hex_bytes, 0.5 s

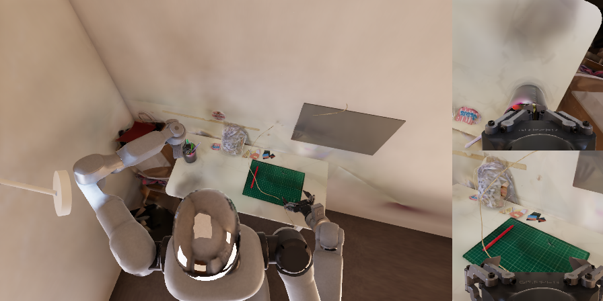R 286 1168 430, -24 58 78, 96 1 29, 102. L -241 1210 667, 1 98 18, -99 4 -14, 5. Camera 1330, -2 87 49, 100 2 0

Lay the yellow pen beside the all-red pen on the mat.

80080080080080080000083680074E8077F57F5FFF
